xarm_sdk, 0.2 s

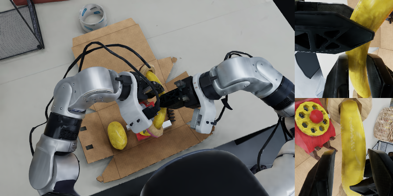R 251 -56 159, 16 75 -64, 11 63 77, 33. L 281 -54 165, -4 -72 -69, 12 69 -72, 16. Camera 94 45 674, 34 -13 -93, -36 -93 0
right.set_servo_cartesian([251.4, -56.0, 158.7, 130.0, 0.9, 169.0])
right.set_gripper_position(342)
left.set_servo_cartesian([281.3, -53.9, 164.8, -134.0, 3.3, 173.3])
left.set_gripper_position(163)

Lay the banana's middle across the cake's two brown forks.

right.set_servo_cartesian([251.3, -54.2, 158.0, 129.9, 1.0, 169.0])
right.set_gripper_position(341)
left.set_gripper_position(0)
